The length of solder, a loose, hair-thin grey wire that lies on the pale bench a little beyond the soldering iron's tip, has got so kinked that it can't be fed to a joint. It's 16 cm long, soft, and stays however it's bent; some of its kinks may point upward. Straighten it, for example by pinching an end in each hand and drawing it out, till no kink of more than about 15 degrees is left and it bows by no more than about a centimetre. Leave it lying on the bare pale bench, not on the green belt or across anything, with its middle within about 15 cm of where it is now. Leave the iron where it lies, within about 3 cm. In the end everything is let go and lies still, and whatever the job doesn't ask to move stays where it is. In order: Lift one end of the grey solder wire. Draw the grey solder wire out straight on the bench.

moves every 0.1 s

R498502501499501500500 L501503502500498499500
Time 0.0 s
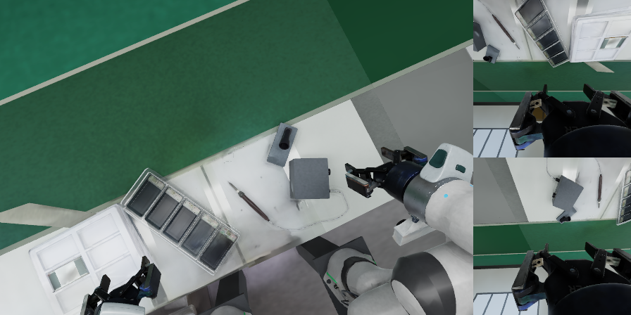C584 R570665264480587544408499460088e620623122 L438662206479587546410501457088e517623077

R497503501498502500500 L503505504500496499500
R492507503496504500500 L506512509501490497500
R488511504494506501500 L510517514501485496500
R483515506491508501492 L513523519501480495492
R478517508490510502492 L514528522501476494492
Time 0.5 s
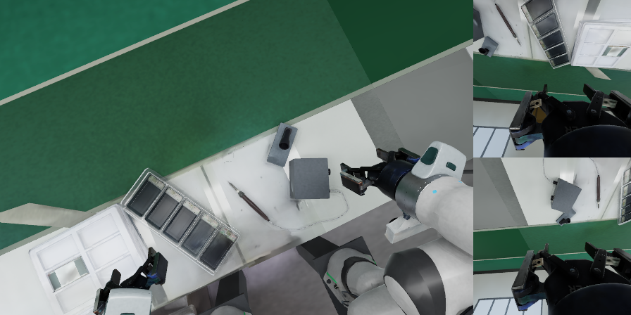C584 R568669264482589541407497464084e619621125 L442667209477587543417505445084e518621079

R476517510489511502488 L514530523501474494489
R475515513488511502500 L514531523502473494500
R474514515488511502493 L514531524502473493493
R474514515488511502500 L514531524502473493500
R474514515488511502493 L513530524502473493492
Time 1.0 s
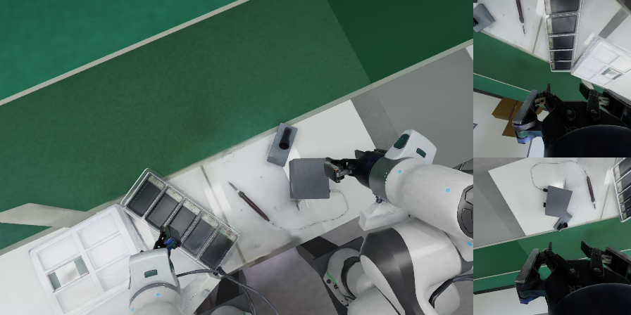C584 R561676266485594531403492477073e613612134 L449679218471589535441512420073e524616089

R474515514488511502500 L513530524502473493500
R474515514488512502492 L514530524502473492492
R474515513488512502500 L514529525502473492500
R474514513488512502492 L515527527502473492493
R474514512488511502500 L515527529503474492500
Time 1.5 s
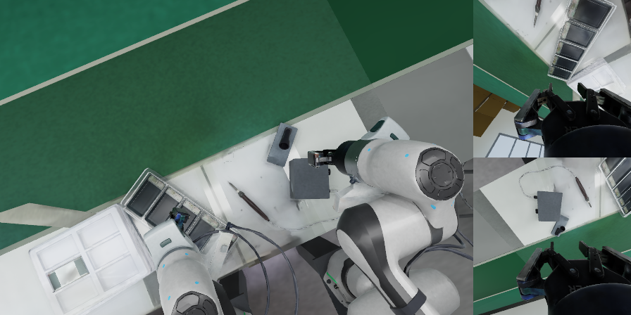C584 R553683269487597520401488491063e607604146 L455691225468591526472517405063e526611102

R474515512488511501493 L515527530503474492493
R475515511487511501500 L516527530503474491500
R474515511487512501493 L516527530502473491492
R474515511487512502495 L517527530502473491500
R474515511487512502492 L517528531502473491492
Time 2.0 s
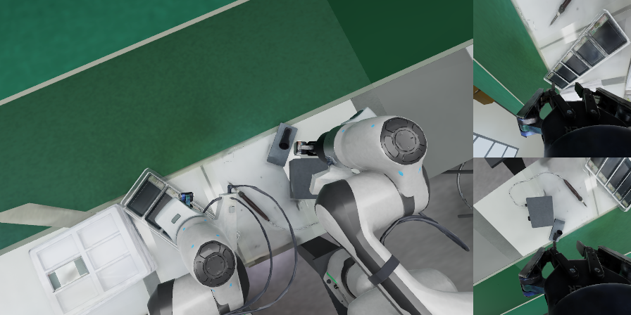C584 R546689272487599510401487504054e602599157 L460701232468593518503520402053e527606116

R475515510487511502495 L518528531503474491500
R475515510487511501492 L518529530503474490493
R474515510487511501500 L518529530503474490500
R473515510487512502492 L518529530503473490492
R473516510487512502500 L519528531503473490500
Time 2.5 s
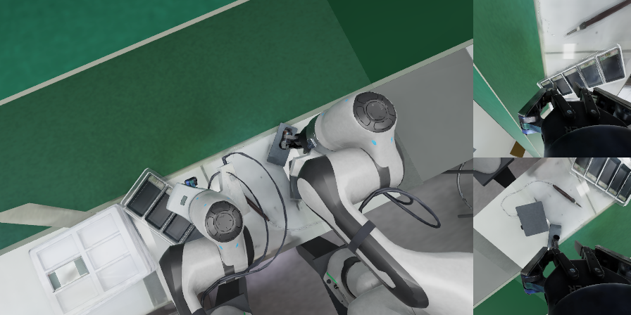C584 R538697274486599498403487520044e596596172 L467714241472596509540520411044e522603134

R474516510487512502493 L519528531503473491492
R474516510487511502500 L518527531502474491500
R473515510486511502493 L517527530502474491493
R472515510486511502500 L517527530502474491500
R472515510487512501492 L517526531503474491493
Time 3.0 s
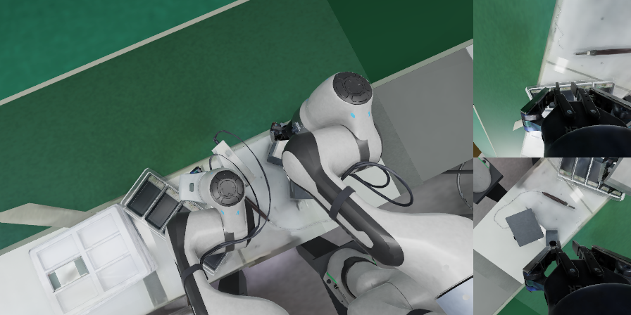C584 R532703276483598487406488532035e591596183 L474725249478598503567517428035e515602148

R472515510487512501500 L517525531503474491500e492510541
R472517509487511501493 L516525529503474492493
R472518509487511502500 L515527527502473493500
R473522508487511502500 L511532524501473495495
R473526507487511502500 L507537522499473498500
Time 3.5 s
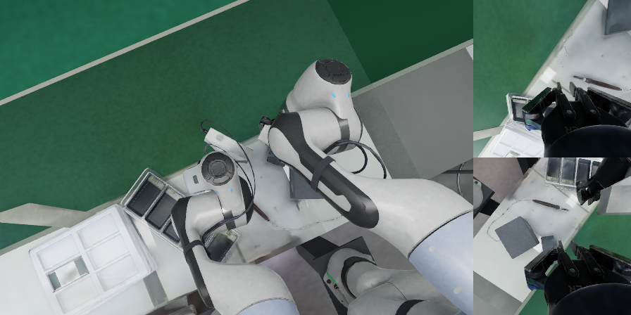C584 R524712279479595475412493547027e585599197 L483736259494600502590506458027e512606162

R475529506487511502500 L504539519498475499500
R477527505489510502500 L502538517498478500500
R479524504490508501500 L501534515498481500500
R483514504493506501500 L499523512499487500500
R484510504495506501500 L499518511499489500500
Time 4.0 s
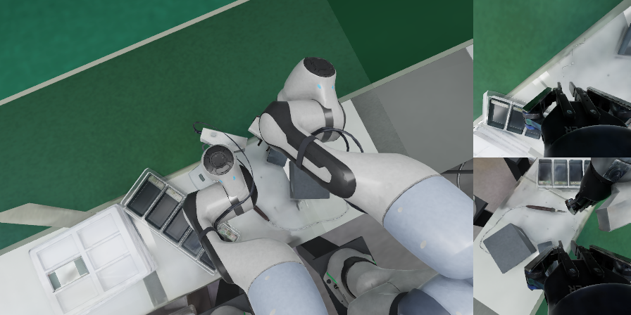C584 R519722280476591467417498555027e581603207 L485747263497600500598503480026e520614172

R485508504495505501500 L499515510499490499500e516519515
R486507503496505501500 L500514509499490499500e515518514
R487507503496505501500 L500514509499491499500
R487508503496505501500 L499514509499492500500
R488505504497504501500 L499512508499494500500
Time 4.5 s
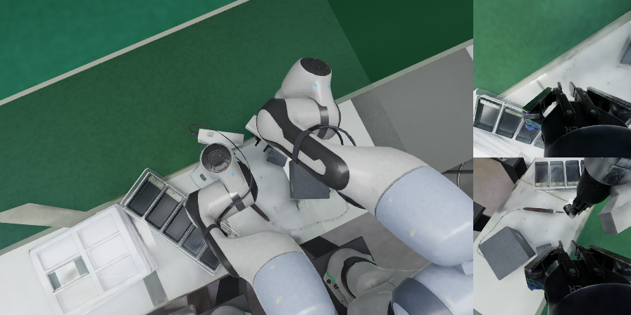C584 R518725280475590465418500558027e579604210 L486751264499600501599501489026e522617174

R488505504497504501500 L499512507499494500500
R487505504497504501500 L500512507499494500500
R488505504497504501500 L500511507499494500500
R489503504498503501500 L499509506499496500500
R490502504498503501500 L498507506499497500500e512513508
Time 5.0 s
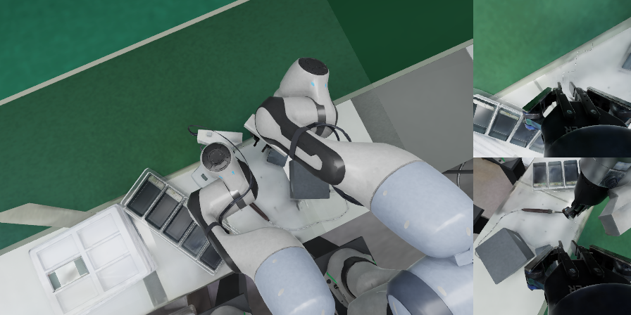C584 R517728280474589463420501559027e578606212 L486753265501600501600499495026e523619176

R490500504499502501500 L498506505e511512506
R490499503 L497505505
R491498503 L496504505
R491498503 L496503504
R493499503 L497502503
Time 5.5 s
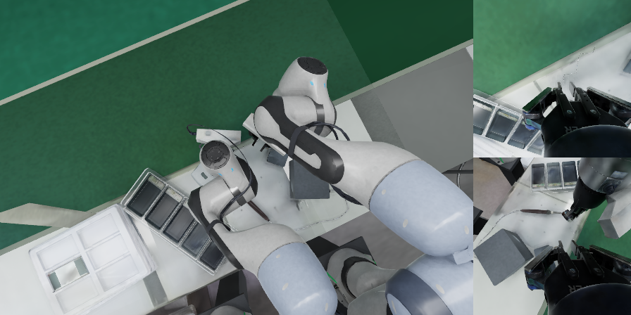C584 R515728280473589463420501560027e578606213 L486754266501600500600499497026e524621178

R495500502
R497501501
L501498498
L502498498
L502498498
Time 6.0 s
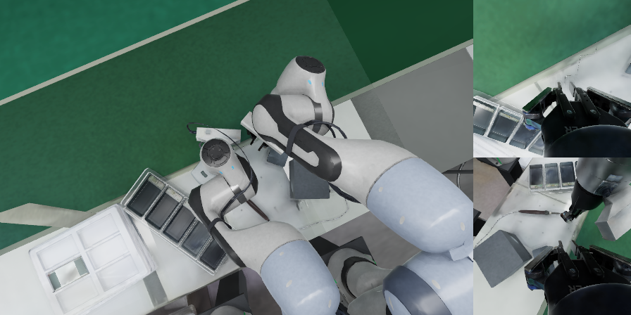C584 R514728281472589463421501561027e578607214 L485755267500600500600500496026e526622178

R501498499 L501499497
R501498499 L501500497
R501499499 L500500497
R501499499 L500500497
R501499499 L500500497
R501499499 L500499498
R501499499
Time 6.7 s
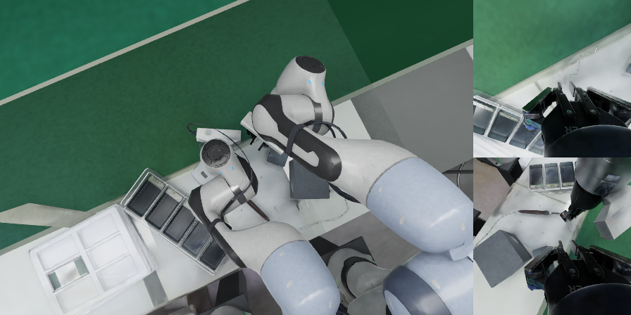C584 R514728281472589463421501561027e578607214 L485755266500600499600500496026e526622178

R501499499
R501499499 L502498500
R501499499 L502499500
R501499499 L502499500
R501499499 L502499500
L502499500
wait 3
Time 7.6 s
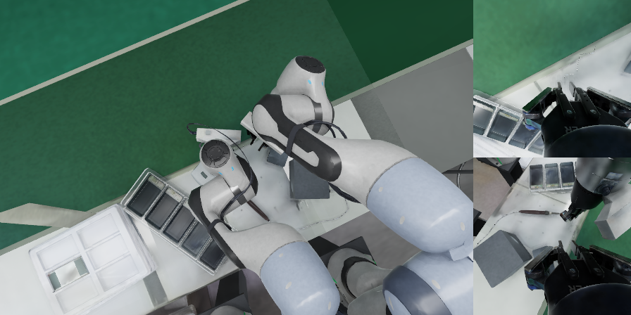C584 R514728281472589463421501561027e578607214 L486754266501600500600499496026e525622178

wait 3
L500502500
L499504501500499501500
L499507501500498501491
L499510502500497501491
L498511503500497501490
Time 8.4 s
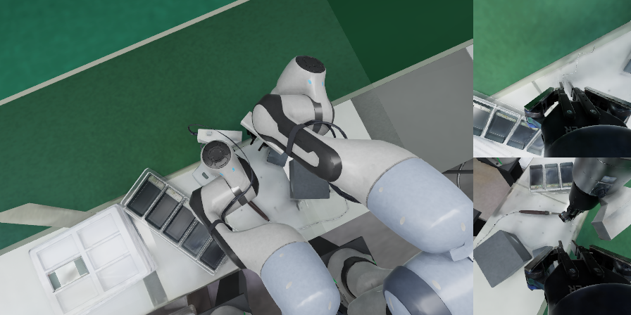C584 R514728281472589463421501561027e578606214 L487755266501600499600499497017e525622178

L496512504
L494512504
L493513504e509514509
L492513504e511515509
L492514504
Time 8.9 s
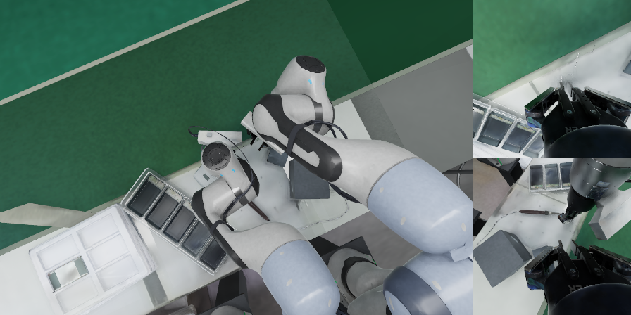C584 R514728281472589463421501561027e578606214 L488757265503600500600497499016e526622178

L492515505
L492515505
L493516506
L493517507
L493520507
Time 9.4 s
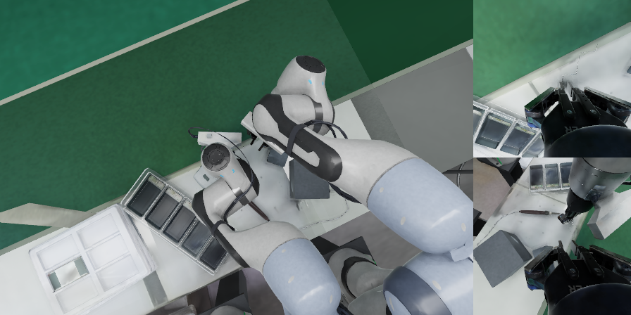C584 R514728281472589463421501561027e578606214 L488759265503600500600497499016e527623179

L493522506
L493524506
L493524506500500503500
L492524505499500503500
L492524505499500503500
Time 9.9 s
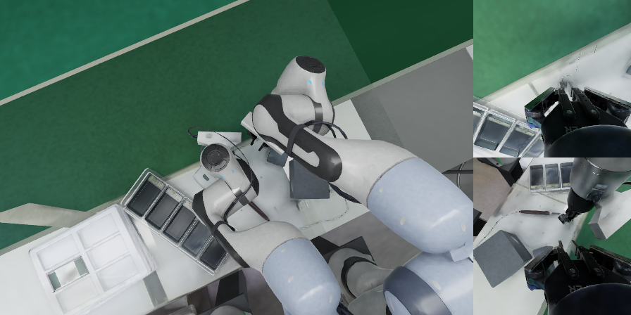C584 R514728281472589463421501561027e578606214 L488758266503600501600497499016e526623179

L492524504499500504500
L492524504499500504500
L492524504499500504500
L500500500500500500500
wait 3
L497500501499500502500
L494502502498500503500
L492505503498500504500
L492507503498500504500
L492509503498500504500
L492512503498500504500
L492514503498500504500
L492516503498500504500
L492517503498500504500
L492519503498500504500
L492520503498500504500
L492520503498500504500
L492520503498500504500
L492520503498500504500
L492521503498500504500
L492521503498500504492
L492520503498500504492
L492520503498500504492
L494520502497500504500
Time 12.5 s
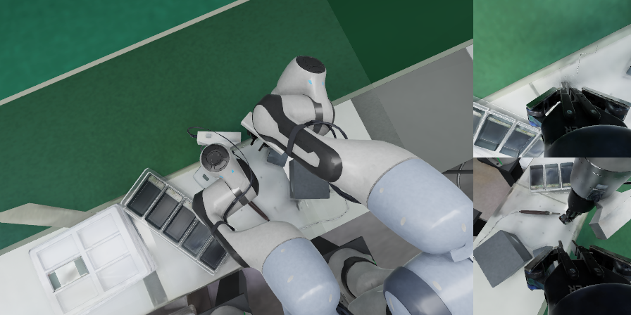C584 R514728281472589463421501561027e578606213 L487759266503600501600497499008e526624179

L494520502497500504500
L494520502497500504500
L494520502497500504500
L494520502497500504500
L494520502497500504500
L494520502497500504500
L494523502497500504492
L494523502497500504492
L494523502497500504492
L492521501497500504500e512522513
L491521501497500504500
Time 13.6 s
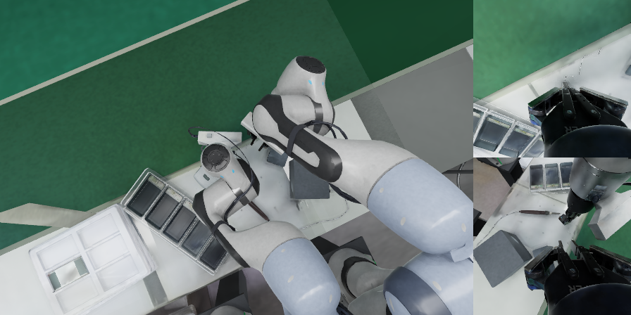C584 R514728281472589463421501561027e578606213 L488759266503600502600497499000e526623179

L491521501497500504500
L491521501497500504500
L491521501497500504500
L491521501497500504500
L491521501497500504500
L491523501497500504500
L491523501497500504500
L491523501497500504500
L491523501497500504500
L491523501497500504500
L491522501497499504500
L491522501497499504500
L491522501497499505500
L500500500500500500500
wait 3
L498500500
L497501500e499500501
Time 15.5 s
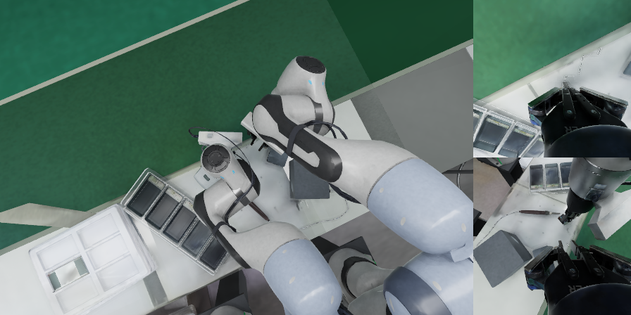C584 R514728281472589463421501561027e578606213 L489758266504600502600496498000e527623179

L498501500e498500502
L498502500
L498502500
L498502500
L498502500
L498502500
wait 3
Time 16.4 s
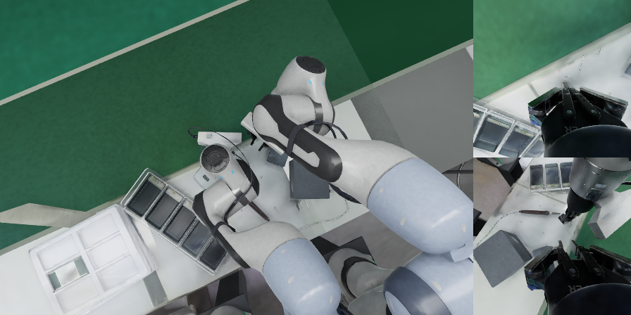C584 R514728281472589463421501561027e578606213 L488759266504600502600496498000e527623179

hold
L500499501
L500497501
R499501499500501500500 L499494501500500500500
R498503499 L498491501501501500500
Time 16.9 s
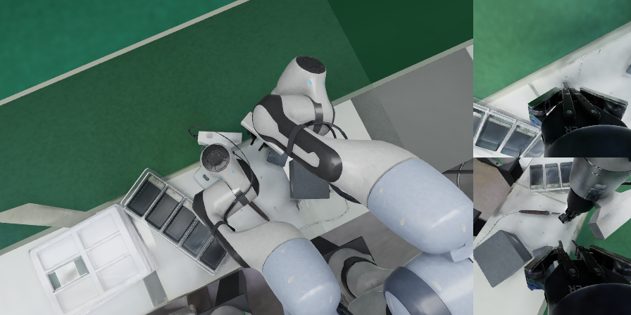C584 R514728281472589463421501561027e578606213 L488759266503600501600497497000e526623179

R495507496499503501500 L493488499502505499500
R491511494498504501500 L489486498503509499500
R486517492498506502500 L482485496505514498500
R481522490497507503500 L478485493506517498500
R478526489497508503500 L476486490506520497500
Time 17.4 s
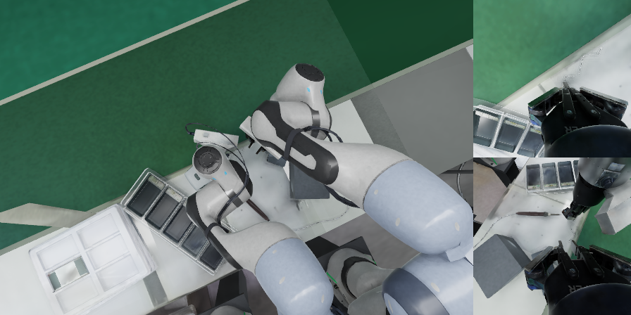C584 R512732278470588464423500564027e577607213 L481757265502600503599498483000e523622179

R476529489496509503500 L476487488507521497500
R475530490496509502500 L478488488507521497500
R475530490496509502500 L479488489507521497500e475481491
R480523494496507502500 L489490492506515497500e482485491
R480521494496507502500 L491490494506514497500
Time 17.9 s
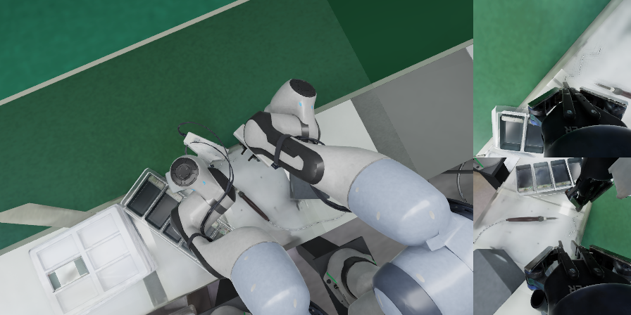C584 R507740274465587464428499569027e574608216 L471755262504600506592498461000e516618179

R481518495496507502500 L492491496506513497500
R481518495496507502500 L491492496507512497500
R484514496497506501500 L495493497506508497500
R485514497497506501500 L497493497506507497500
R485512497497505501500 L499493498505506497500
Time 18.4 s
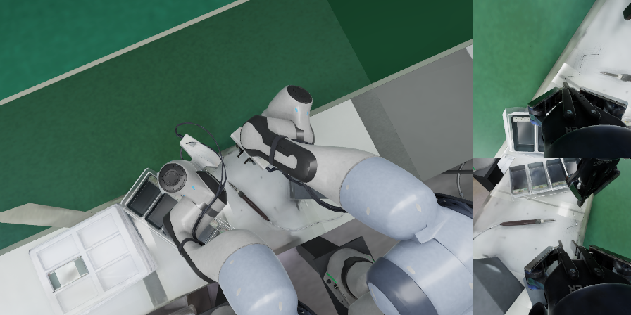C584 R503745272463586465431499572027e573610218 L466754260506599508586499448000e512616179

R485512497497505501500 L499493499506506497500
R485512497497505501500 L499494499506506497500
R486511497497505501500 L500494499505505497500
R486511497497505501500 L500494499505505497500
R486511497497505501500 L500493500505505497500
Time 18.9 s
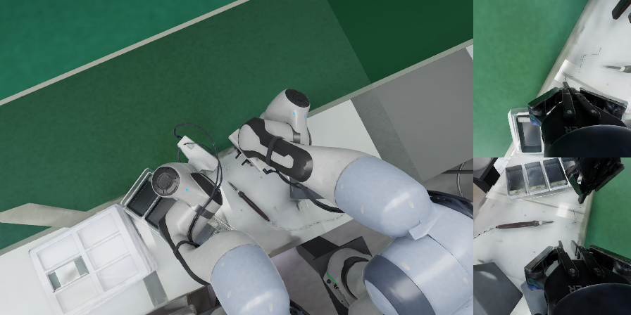C584 R501747271461585465433500574027e572611219 L463753259508599509581499441000e510615178

R487509498497505501500 L502494500505503497500
R489508499497504501500 L504494500505502497500
R490506500497504501500 L506494501504501497500
R490505500498504501500 L506494501504500497500
R490504500498503501500 L506495501504500498500
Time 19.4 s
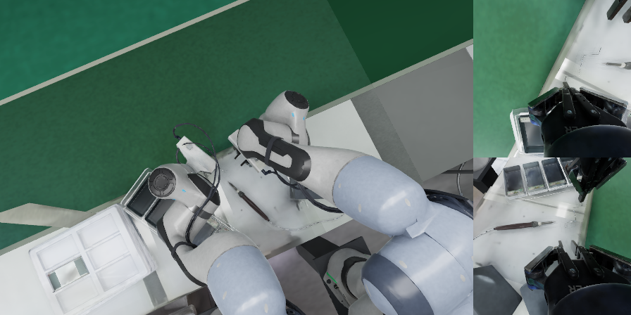C584 R500748271460585465434500575027e571612219 L462753259509599510579499439000e508614178

R491504500498503501500 L506495501504500498500
R492504500498503501500 L505495501503500498500
R494503501 L504496500
R496502503 L502497500
R498500504
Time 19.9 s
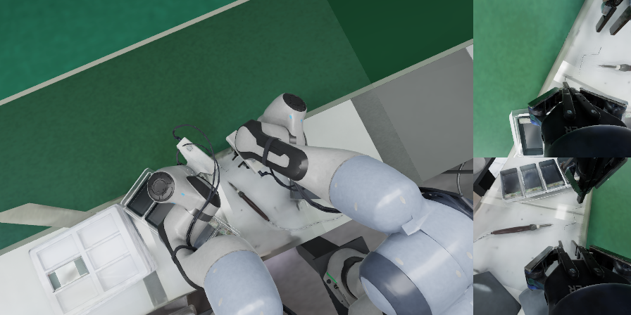C584 R499750270459584465436501577027e570612220 L464752259511599513579499439000e507613177

R499499504
R499498503
L499502500
L499502501
R500499498 L499502501
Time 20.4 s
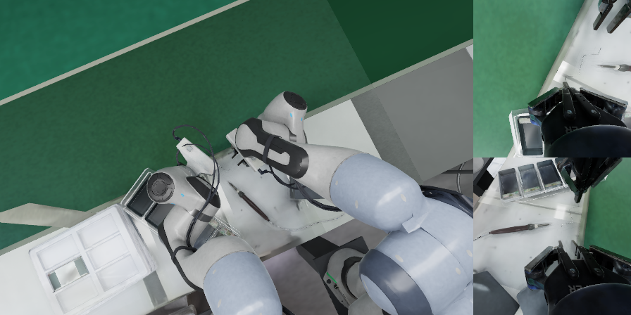C584 R498750271458584465436500577027e571613221 L464752259511599513579499439000e507612176

R500500498 L499502501
R501500498 L499502501
R501500498 L499502501
L499502501
L499502501
L499502501
L498502501
L498501501
L498501501
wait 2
L500499502
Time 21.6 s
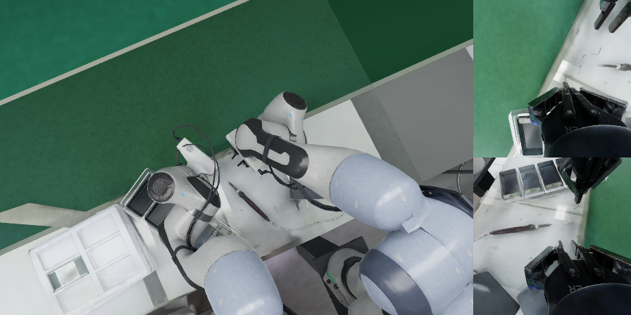C584 R498750271458584465436500577027e571613221 L464752259510599513579499439000e507613177

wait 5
R500500499
R498501497500500499500
R495503494501500498500
R491504490502500497500
R488506487503501496500
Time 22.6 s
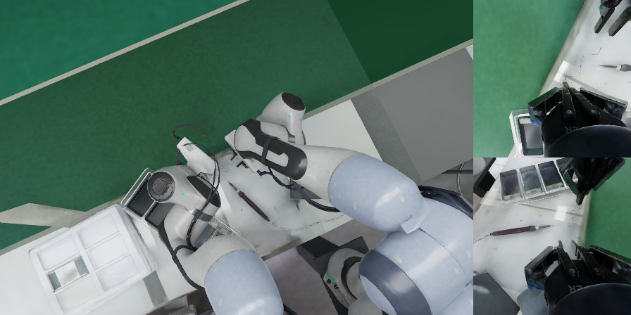C584 R497750270459584464436501577027e570613221 L464752259510599513579500439000e507613177

R487507486504502495500
R489508488505502495500
R493506492504502496500
R495504494504502496500
R496503495504502497500
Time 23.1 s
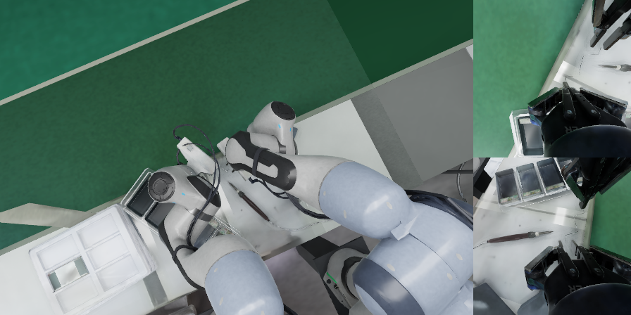C584 R493752266461586466436502577027e567613219 L464752259510599513579500439000e507613177

R495503495504501497500
R495503494504501497500
R495503494504501497500
R496503495504501496500
R497502497504501497500
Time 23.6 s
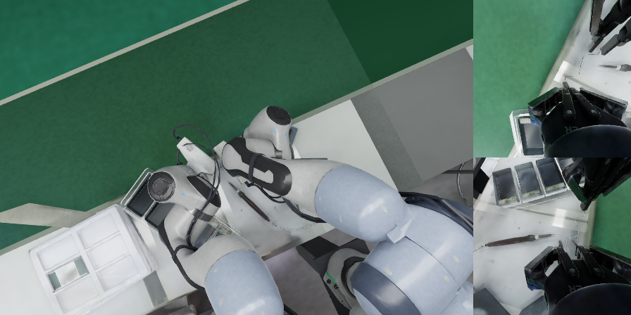C584 R491753264462587468437501577027e566613218 L464752259510599513579500439000e507613177

R499502498503501497500
R501501500503501497500
R502501500503501498500
R502501500503501498500
R502501500503500498500
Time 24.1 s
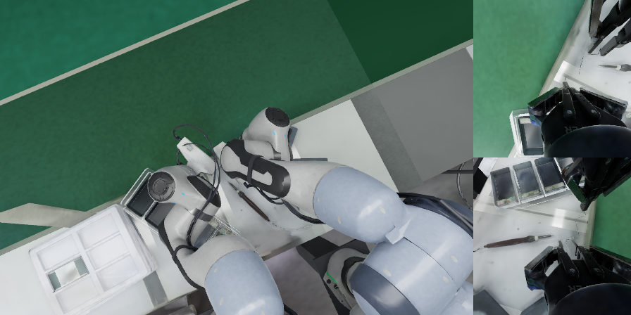C584 R491753264463587468437501578027e566613218 L464752259510599513579500439000e508613177

R501500499503500498472
R501499499502500498472
R501498499501500499473
R501498499501500499489
R502497500
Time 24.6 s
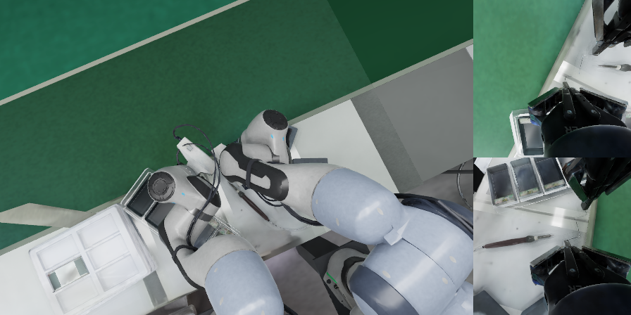C584 R491754263464589471438501578001e566613218 L464752259510599513579500439000e508613177

R502497500
R501497500
hold
hold
hold
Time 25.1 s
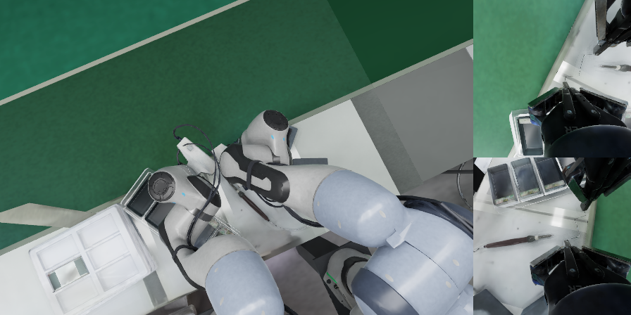C584 R491753263464589471438500578001e566612217 L464752259510599513579500439000e508613177

hold
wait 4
L499500500500500500519
L499500500500500500519
L499500500500500500519
L500500500500500500506
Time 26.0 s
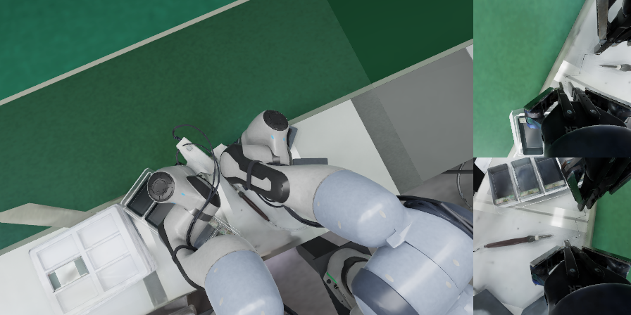C584 R491753263465589471438501578001e566612217 L463752259510599513579500439019e507613177

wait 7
L501502501502501498500
L502503501504502497500
L502505502507504494500
L500506502510506492500
L498506503513507491500
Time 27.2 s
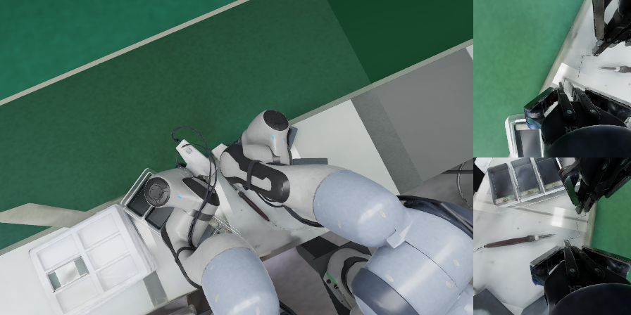C584 R491753263465589471438501578001e566612217 L465754260517597518578498438019e506613178

L498505503514507491500
L499502503512506492500
L501499503510506493500
L503495503507505495500
L503493504506504496500
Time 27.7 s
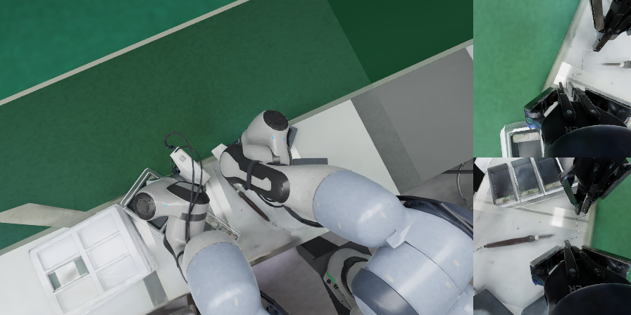C584 R491753263465589471438501578001e566612217 L464757260525593526575499434019e501614180

L503492504504503498500
L503492504504502498500
L503492504504502498500
L503492504504502498500
L502492503503502498481
